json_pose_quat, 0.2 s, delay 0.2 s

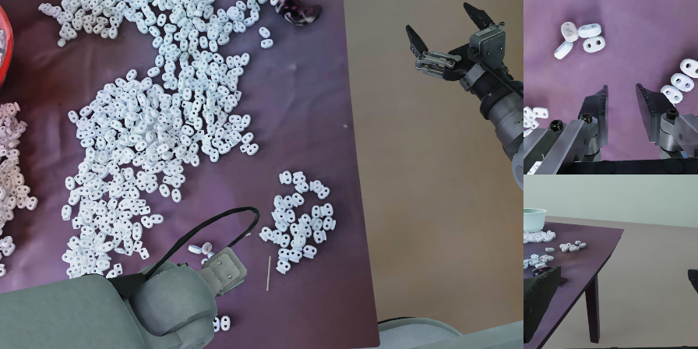R 546 -190 156, 95 18 -24, 19 -98 1, 100. L 223 270 47, 14 2 -99, -92 -36 -14, 23. Camera 135 184 965, 26 -6 -96, -22 -97 0
{"right": {"position": [0.546, -0.190, 0.156], "rotation": [0.054, -0.784, -0.076, -0.613], "gripper": 0.100}, "left": {"position": [0.223, 0.270, 0.047], "rotation": [0.048, -0.824, 0.562, -0.050], "gripper": 0.023}}

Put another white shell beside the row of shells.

{"left": {"position": [0.283, 0.228, 0.049], "rotation": [0.154, -0.905, 0.395, -0.044], "gripper": 0.022}}
